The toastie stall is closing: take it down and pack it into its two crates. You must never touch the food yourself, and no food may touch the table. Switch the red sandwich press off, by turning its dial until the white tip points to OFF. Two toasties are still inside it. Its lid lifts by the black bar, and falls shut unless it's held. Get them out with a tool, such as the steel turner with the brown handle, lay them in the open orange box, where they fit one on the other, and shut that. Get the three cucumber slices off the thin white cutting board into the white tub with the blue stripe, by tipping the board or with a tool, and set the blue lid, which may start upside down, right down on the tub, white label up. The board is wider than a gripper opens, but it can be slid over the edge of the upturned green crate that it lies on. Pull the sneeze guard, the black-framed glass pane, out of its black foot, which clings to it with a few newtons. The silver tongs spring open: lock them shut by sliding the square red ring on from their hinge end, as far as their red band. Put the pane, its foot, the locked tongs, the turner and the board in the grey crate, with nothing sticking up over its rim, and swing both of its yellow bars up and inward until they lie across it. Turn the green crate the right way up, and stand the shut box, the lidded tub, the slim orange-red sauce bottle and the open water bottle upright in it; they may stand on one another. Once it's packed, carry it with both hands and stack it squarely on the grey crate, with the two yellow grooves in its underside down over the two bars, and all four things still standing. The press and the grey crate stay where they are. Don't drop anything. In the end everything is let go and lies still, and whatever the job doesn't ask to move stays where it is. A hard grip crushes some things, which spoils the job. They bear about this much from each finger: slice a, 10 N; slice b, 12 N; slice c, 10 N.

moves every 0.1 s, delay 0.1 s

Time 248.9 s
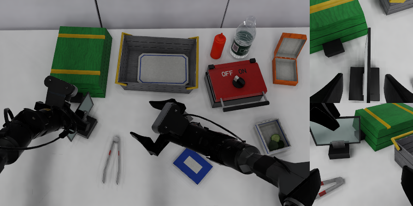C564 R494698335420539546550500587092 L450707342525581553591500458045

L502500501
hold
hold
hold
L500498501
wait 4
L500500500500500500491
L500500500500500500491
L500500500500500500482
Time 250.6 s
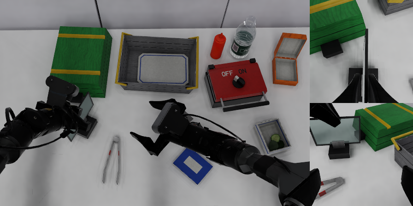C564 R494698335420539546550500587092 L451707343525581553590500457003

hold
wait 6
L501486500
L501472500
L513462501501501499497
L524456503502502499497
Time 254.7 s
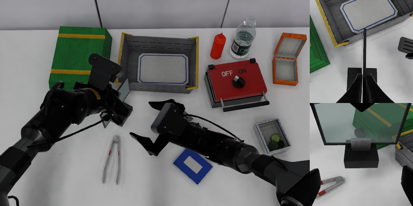C564 R492702336421541545550501587092 L478688345530581551587500450003

R478513514
R480508513501499502500
R481506512
R484504510
R488501507
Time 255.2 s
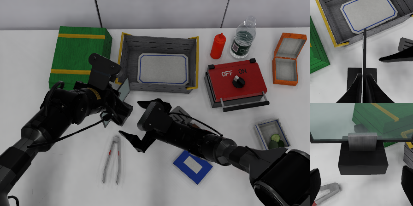C564 R485709340420541544549501587092 L478688345530581551587500450003

R490499506
R490498506
R490498507
R491498507
R491499507
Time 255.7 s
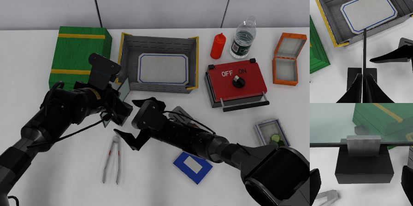C564 R481711342420540544549501587092 L478688345530581551587500450003

R492500506
R495499505
R497499504
R499498503
R499498503
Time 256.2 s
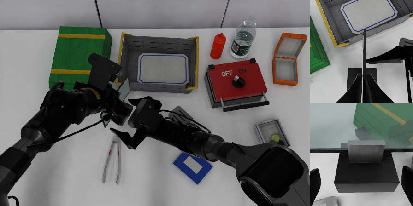C564 R479711342419539544548501588092 L478688345530581551587500450003

R499498503
R500498503
R500498502
hold
hold
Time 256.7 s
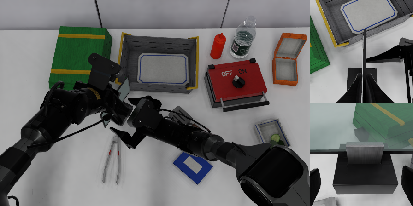C564 R479711343420540544548501587092 L478688345530581551587500450003

R499499501500500500491
R500499500500500500491
R500499500500500500482
R500500500500500500482
R500500499500500500482
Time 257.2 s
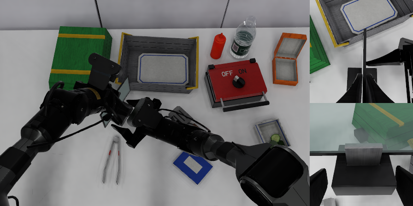C564 R479711343420540544549501587069 L478688345530581551587500450003

R500500500500500500482
R500500500500500500482
R500500500500500500482
R500500499500500500491
R500500499500500500491
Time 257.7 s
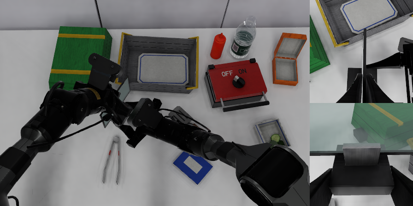C564 R479711343420540545549501587060 L478688345530581551587500450003

R500500500500500500491
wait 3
R500500500499500499490 L500498500
R500499500499500498490 L500496500
R500499500498500497490 L500494500
R501499500498500496490 L500492500
R501500499499499497490 L500490500
